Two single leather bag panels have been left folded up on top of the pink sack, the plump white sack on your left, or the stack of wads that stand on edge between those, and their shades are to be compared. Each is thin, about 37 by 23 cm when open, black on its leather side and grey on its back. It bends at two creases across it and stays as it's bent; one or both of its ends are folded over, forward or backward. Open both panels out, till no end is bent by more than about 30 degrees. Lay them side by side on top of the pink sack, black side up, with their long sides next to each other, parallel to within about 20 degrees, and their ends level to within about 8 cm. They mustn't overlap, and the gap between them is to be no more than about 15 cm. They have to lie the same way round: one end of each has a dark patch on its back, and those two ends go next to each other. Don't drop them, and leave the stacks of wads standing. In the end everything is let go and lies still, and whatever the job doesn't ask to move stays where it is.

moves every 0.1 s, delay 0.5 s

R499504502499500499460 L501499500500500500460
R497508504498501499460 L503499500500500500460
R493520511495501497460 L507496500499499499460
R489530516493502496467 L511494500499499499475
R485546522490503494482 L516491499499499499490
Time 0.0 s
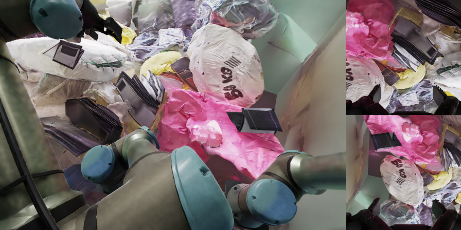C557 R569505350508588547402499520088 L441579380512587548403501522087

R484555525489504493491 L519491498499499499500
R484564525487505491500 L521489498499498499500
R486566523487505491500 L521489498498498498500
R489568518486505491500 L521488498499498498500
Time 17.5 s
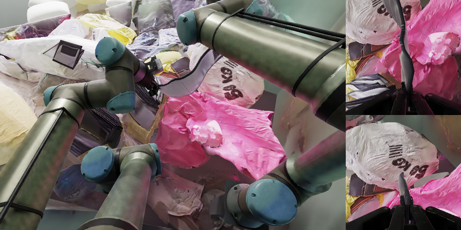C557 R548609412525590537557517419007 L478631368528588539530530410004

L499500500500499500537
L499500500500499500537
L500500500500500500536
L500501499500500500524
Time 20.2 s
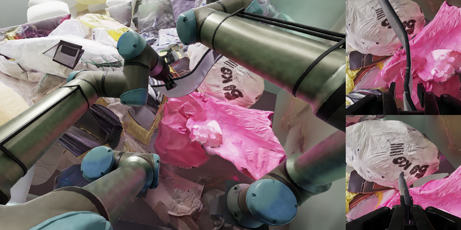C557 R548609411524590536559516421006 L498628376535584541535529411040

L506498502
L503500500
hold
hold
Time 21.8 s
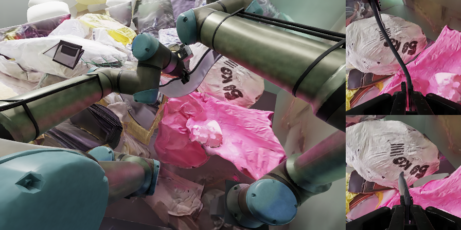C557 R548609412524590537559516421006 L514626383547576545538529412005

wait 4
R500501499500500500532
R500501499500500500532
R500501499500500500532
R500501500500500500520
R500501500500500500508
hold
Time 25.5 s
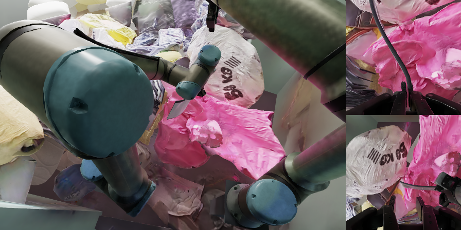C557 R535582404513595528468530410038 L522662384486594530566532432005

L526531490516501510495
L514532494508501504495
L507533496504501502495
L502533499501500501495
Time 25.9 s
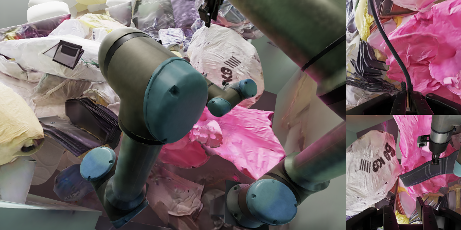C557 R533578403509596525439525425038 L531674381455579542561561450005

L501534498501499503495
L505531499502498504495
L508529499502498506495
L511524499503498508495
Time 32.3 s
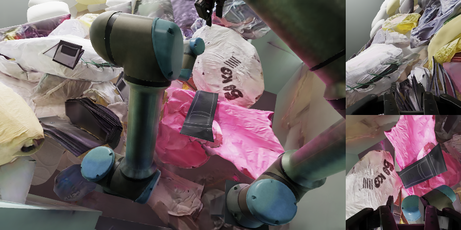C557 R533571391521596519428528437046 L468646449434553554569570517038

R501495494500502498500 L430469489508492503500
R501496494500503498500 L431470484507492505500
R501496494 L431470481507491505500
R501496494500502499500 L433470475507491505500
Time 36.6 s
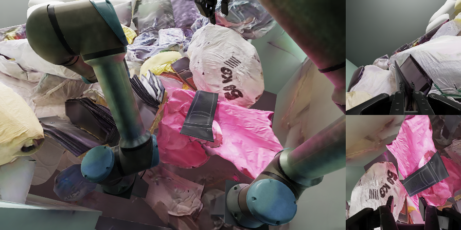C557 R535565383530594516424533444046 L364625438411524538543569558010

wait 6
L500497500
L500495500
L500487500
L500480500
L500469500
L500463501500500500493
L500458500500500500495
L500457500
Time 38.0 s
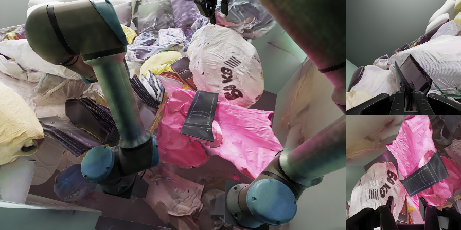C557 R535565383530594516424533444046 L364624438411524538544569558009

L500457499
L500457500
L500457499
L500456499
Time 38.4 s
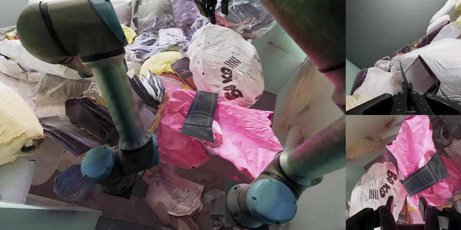C557 R535565383530594516424533444046 L363614438411524538544569558003

L500458499
L500461499
L500468499
L500474498
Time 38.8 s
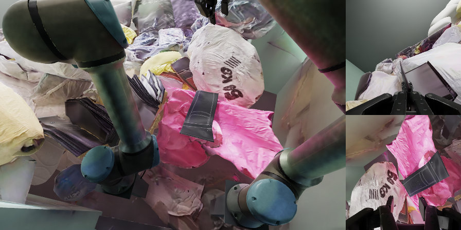C557 R535565383530594516424533444046 L363599439411525538544569558003

L500484499
L500490499
L500495499
L500497499
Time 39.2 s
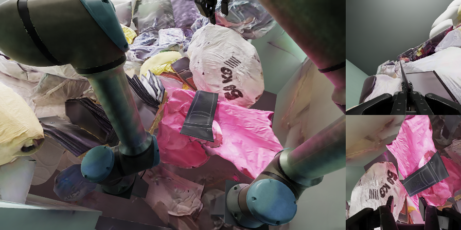C557 R535565383530594516424533444046 L363585439411525538544569558003

L500498499
L500498499
hold
hold
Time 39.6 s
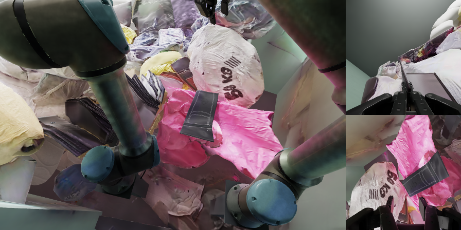C557 R535565383530594516424533444046 L363579439411525538544569558003

hold
hold
hold
R498501501499502500500 L502497500499502500497
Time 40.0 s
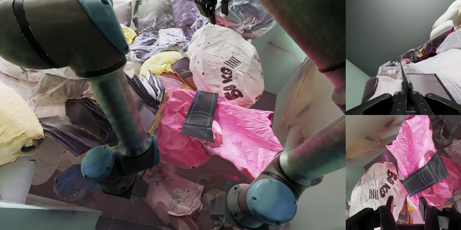C557 R535565383530594516424533444047 L363579438411524538544569558003

R497502501499504500500 L504494500497504500497
R493506504496510501500 L510486500491509499497
R491509506494515502500 L515480499486513499497
R487515510490522502500 L527472493480521499497
R485518510488527502500 L536470488477525499497
R484523511487531501500 L546471478476528499497
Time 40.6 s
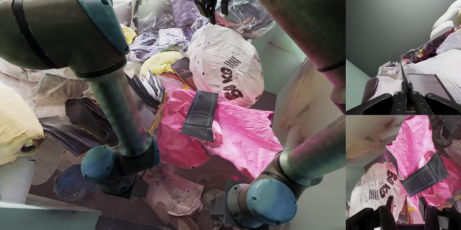C557 R535565383530594516424533444047 L364578438411524538544569558003

R484524511487532500500 L550474473477529498497
R486526510486532498500 L555479465480529498497
R486526510486532497500 L557482462482528498497
R488527509486532495500 L558488459485527499497
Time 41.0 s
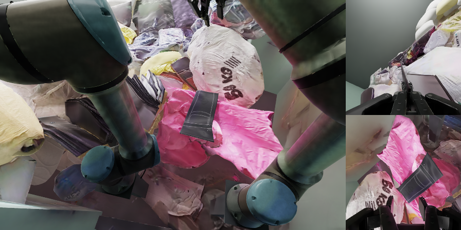C557 R531569386530595500413527459047 L371570437420534550554577534003

R489527509486532494500 L558493459486526499497
R491527508486532493500 L558501462487527500497
R491528507486532492500 L558506466486527500497
R493529506486531490500 L558513471486528501497
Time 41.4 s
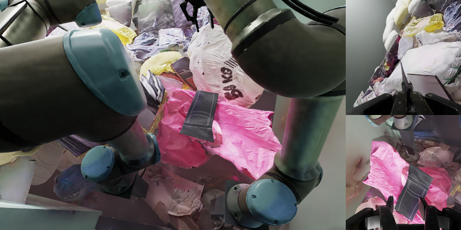C557 R525578389525593472403524493047 L390560427443552563561579490003

R493529506485530490500 L558516474486529501497
R495527505486526490500 L559517474488530501497
R496524504487524491500 L559518472488530500497
R498519502490517492500 L559514469490530499497
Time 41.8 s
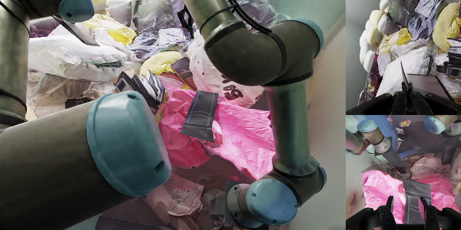C557 R522588392516584448410534527047 L412558413466565568552573456003

R498514501492513494500 L557513468491530499497
R498509499496506497500 L556509465494529498497
R498506498498504499500 L555508464495529498497
R499504495 L555505461496528496497
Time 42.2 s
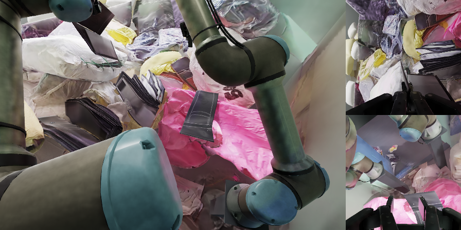C557 R519598394503571430430551549047 L433564403490576564530564429003

R498503494 L554505460496528496497
R499505492 L552501458498527494497
R497506491 L551499457500527494497
R498507489 L548496458501525493497
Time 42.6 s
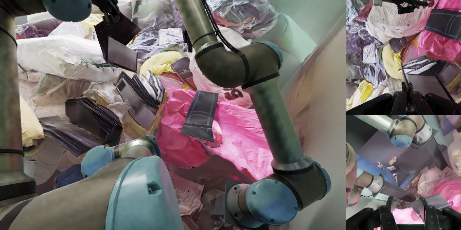C557 R519604395497565424441560554047 L454568391514582555502555417003

R497507489 L546495458501523493497
R498506490 L537494465501519493497
R498505492 L529494471502515494497
R499502495 L517496484502509496497
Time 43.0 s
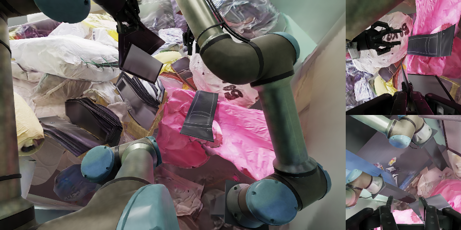C557 R518606392496565424442561554047 L474569376537583542475553419003

R499500497 L510498490501505498497
R499499499 L504500497
L502501498
hold
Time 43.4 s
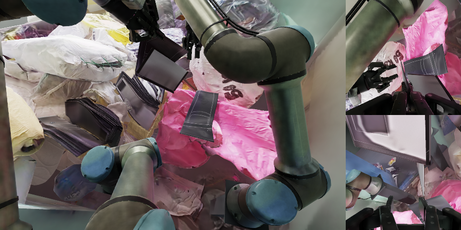C557 R518609389496565424442560554047 L490567362554578531459557429003

R499498499
hold
hold
hold
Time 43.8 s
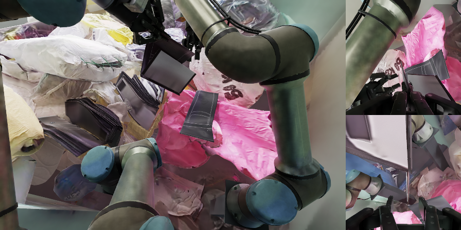C557 R518610388496565424442560554047 L493566359558577528456558432003

hold
R500501499
R500502499
R500504496502500500500
R499506494
R500508491503500501500
R500510491503500501500
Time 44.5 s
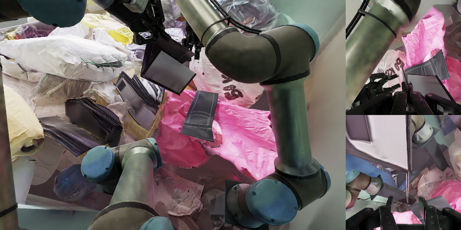C557 R517609388496565424442560554047 L493566358558577528456559432003

R500510489503500501500
R499511489
R499511488
R499512488
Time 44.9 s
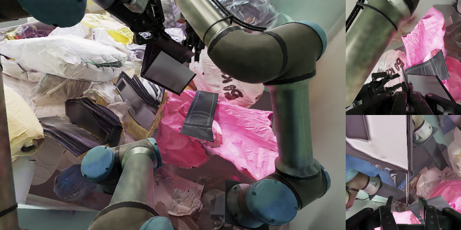C557 R517611386496566425442559556047 L493567358558577528456559432003

R499512487
R499513487
R499512487
R499511489
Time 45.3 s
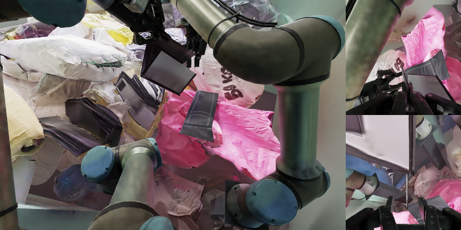C557 R517615382496568427441557557047 L493567358558577528456559432003

R499507492
R499504496
hold
hold
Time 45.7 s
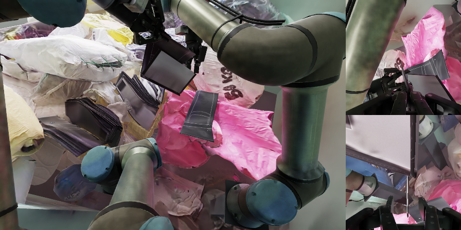C557 R517619377496568427441557557047 L493567359558577528456559432003

hold
hold
R500500500501500500460
R500500500501500500460
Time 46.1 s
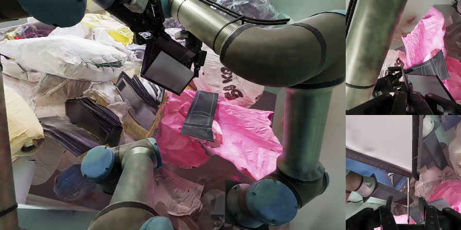C557 R517622375496568427441557557047 L493567359558577528456559432003

R501500500500500500460
R501500500500500500470
R500501500500500500486
R500501500500500500495
hold
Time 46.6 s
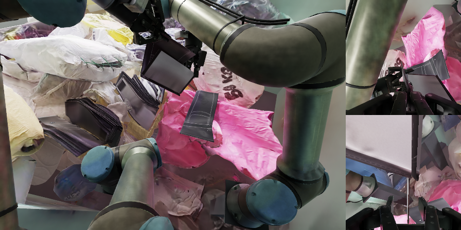C557 R517622375495569428441557557038 L493567359558577528456559432003

hold
hold
hold
hold
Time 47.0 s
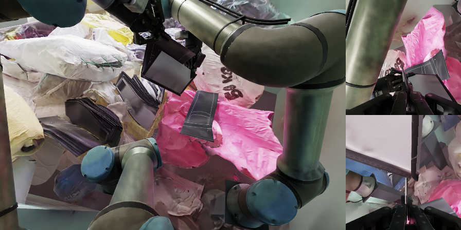C557 R517622375495569428441557558003 L493567359558576528456559432003

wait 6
R501499499 L500499502499499499497
R503498498501501499497 L500499504498498499497
R507495496501502498497 L500498509494496497497
R511492494502504497497 L499497512491494496497
R515488492502505496497 L498497518487491494497
R517485490503505495497 L498497521484489493497
R518483491504505494497 L497498525482488493497
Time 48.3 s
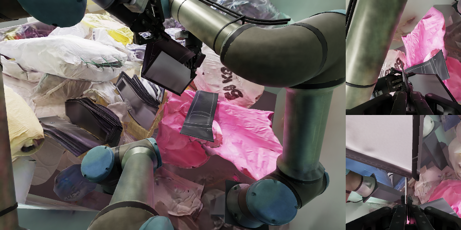C557 R517622375495569427441557557003 L493567359558576528456558431003

R518482491504505494497 L497499525481487493497
R517482493505505494497 L496501525481487493497
R516482493504504494497 L496502524481487493497
R514482495505503495497 L494503524481487493497
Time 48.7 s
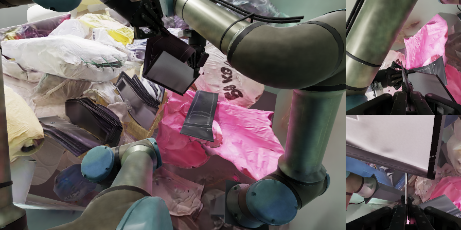C557 R520620373495570429445557561003 L493566363560576524464553423003

R514482496504503495497 L494504523481487493497
R513482497505502495497 L493506523481487493497
R512483498505502495497 L493507523481487494497
R511483499505501495497 L492508522480487494497
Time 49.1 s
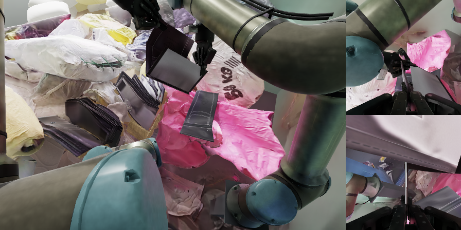C557 R527613370496574433454558568003 L491566373564575516484533407003

R510483500505502495497 L492509522480487494497
R509484501505501495497 L491511521480487494497
R509484501505501496497 L490512520480487495497
R507485501505500497497 L490514518480487495497
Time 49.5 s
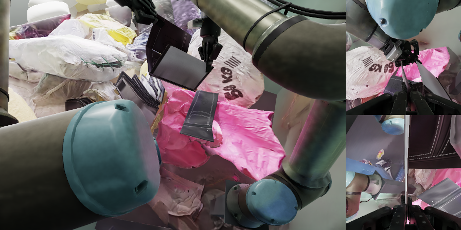C557 R532607369499578438460557572003 L489568381569572509502510401003

R507485501505500497497 L490515518480487495497
R507486502505500496497 L490516517480488494497
R506486503505500496497 L489517516480488494497
R505487503505500497497 L489519514480488494497
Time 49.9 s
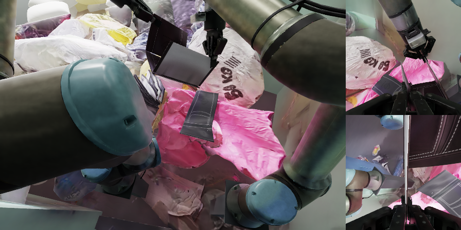C557 R535601369502582443465554576003 L485572389573568502518484403003

R505487503504500497497 L489520514480488495497
R505488503504500498497 L489522512479488495497
R504488504504499497497 L489522510479489495497
R504490504505499498497 L489523508479489494497
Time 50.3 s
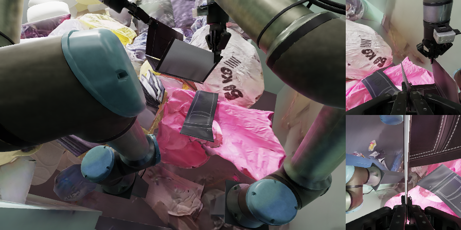C557 R538597370506585448467551580003 L482577395578562498531458414003

R504489504505499498497 L489524507479489494497
R504490504505499498497 L489525505478489495497
R503490504504499498497 L489525504478489495497
R503490505504499498497 L490526502479489495497
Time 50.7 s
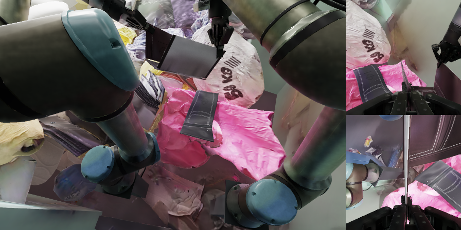C557 R539593371509587452469548582003 L478584399582557495538439431003

R503491505504499498497 L490526500479489494497
R503491505504498498497 L491527498479489494497
R502492504504498499497 L491527497478490494497
R502492505504499499497 L492527495479490494497
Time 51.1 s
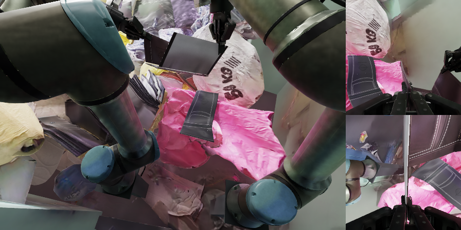C557 R541589373512590458469544584003 L473593402588548492541418459003

R501492505504499499497 L492526493479490494497
R502493505504499499497 L493526491479490494497
R502493505504498499497 L493526490478490494497
R502494505504498500497 L495526488478490494497
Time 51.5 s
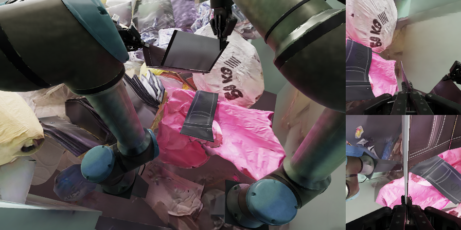C557 R542586375515591462468541586003 L470603402592539493538408488003

R501494505504498499497 L495526486478490494497
R501494505504498500497 L497525484478491494497
R501494505504498499497 L497524483478491494497
R501494505504498500497 L499523481478491494497
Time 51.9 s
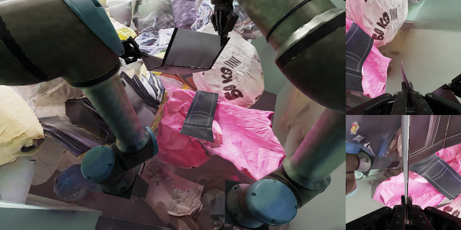C557 R542584377516593467467537587003 L467613399595530496530406517003

R500495505504499500497 L499522480478491493497
R500495505503499500497 L500521479479491493497
R500496505503498500497 L501520478479491493497
R500496505503498500497 L503518478479491494497
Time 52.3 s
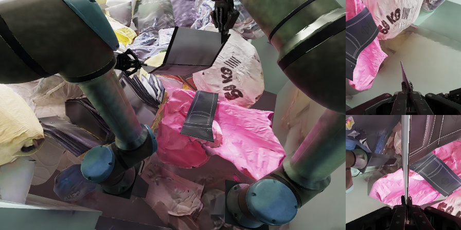C557 R542582379517594471466534588003 L465621395597523500521412542003

R500497505503498500497 L503515478480492494497
R500497504 L503512481483493495497
R500498503502499500497 L503509484486495495497
R500498502 L502505490492497497497
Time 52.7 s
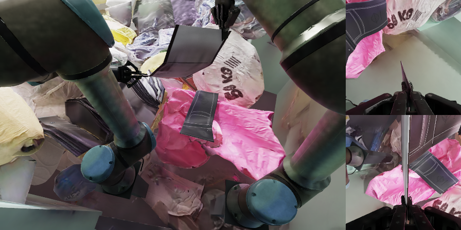C557 R543580381518595476464529589004 L465630386599514507505428569003

L501503493495498498497
L501501497
hold
hold
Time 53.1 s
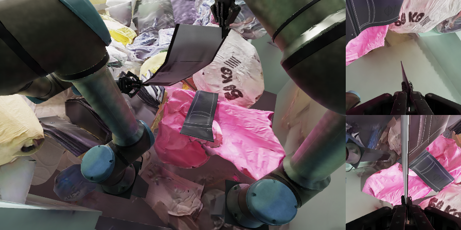C557 R543579383518596479462527589004 L466635379599508514493446584003

hold
L500500500500500500537
L500500500500500500537
L500500500500500500536
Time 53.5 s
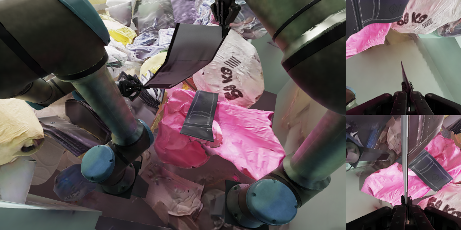C557 R543579383518596480462526589004 L467637377598507516489452587003

L500500500500500500524
L500500500500500500512
hold
hold
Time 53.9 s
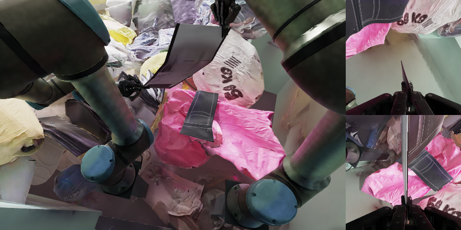C557 R543579383519596480462526589004 L467637377598507516489452587004

hold
hold
hold
hold
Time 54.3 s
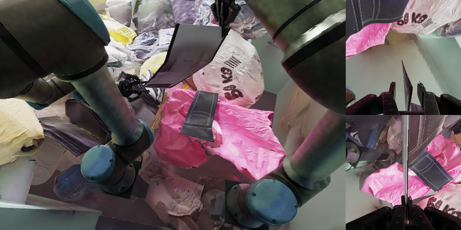C557 R543579383519596480462526589003 L467637377598507516489452587040

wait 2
L501498499
L502496498
L507487494499499500500
L512479490497499499500
L517469486496498499500
L519466485496498499500
L521463484496497499500
L520464484496497499500
L521464485494497498500
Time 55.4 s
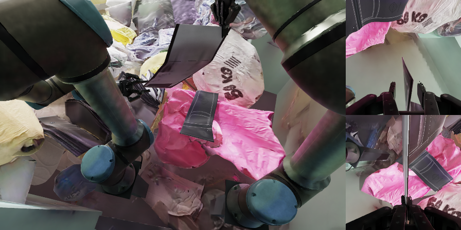C557 R543579383519596480462526589003 L468635376598507516489452587040

L521464486494497498500
L521466490492496498500
L520468492492495498500
L514478496494496498500
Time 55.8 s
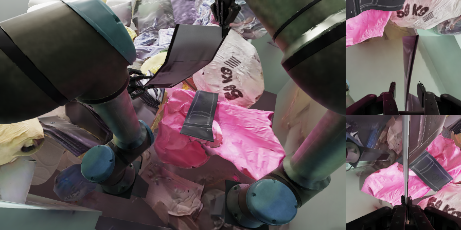C557 R543579383519596480462526589003 L475621370598506519486457589040

L509487497497498499500
L503495499
L501498500
hold
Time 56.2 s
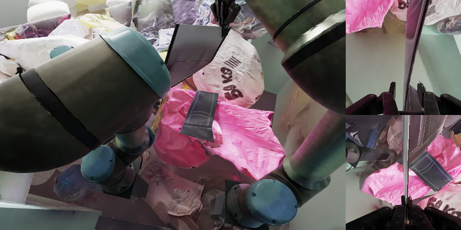C557 R543579383519596480462526589003 L483608366597506523480466592040

hold
hold
hold
L500500500500500500460
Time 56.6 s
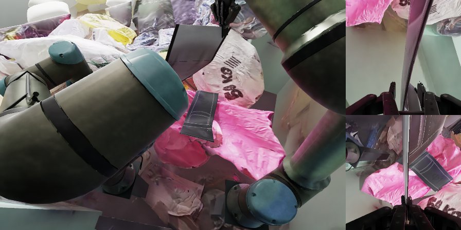C557 R543579383519596480462526589003 L486603364597505525478470593040

L500500500500500500460
L500500500500500500462
L500500500500500500476
L500500500500500500491
L500500500500500500495
L500500500500500500495
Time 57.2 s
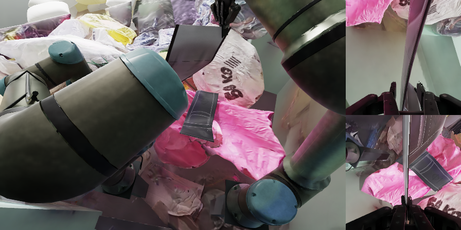C557 R543579383519596480462526589003 L486603365597505525478470593031

L500500500500500500495
hold
hold
hold
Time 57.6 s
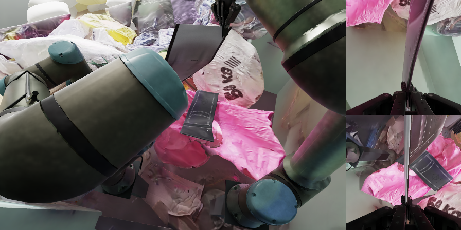C557 R543579383519596480462526589003 L486603365597506525478470593005

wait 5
R499501500500500501535
R499501500500500501535
R499501500500500500535
R500500500500499500523
R500500500500499500510
hold
hold
